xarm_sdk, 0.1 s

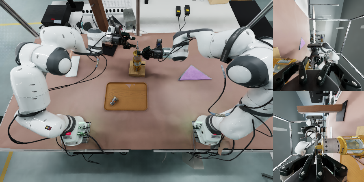R 492 8 276, 2 100 -1, -1 -1 -100, 5. L 579 36 295, -24 -97 2, 3 2 100, 68. Camera -53 17 935, 35 1 -94, -1 -100 -1
right.set_servo_cartesian([492.4, 7.5, 276.1, -90.5, 0.4, -1.2])
right.set_gripper_position(52)
left.set_servo_cartesian([579.0, 35.6, 295.3, 88.7, 1.5, -13.9])
left.set_gripper_position(654)

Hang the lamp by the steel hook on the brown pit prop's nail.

right.set_servo_cartesian([492.2, 7.7, 276.0, -90.5, 0.4, -1.2])
right.set_gripper_position(0)
left.set_servo_cartesian([572.7, 32.8, 296.3, 89.7, 0.4, -12.4])
left.set_gripper_position(658)
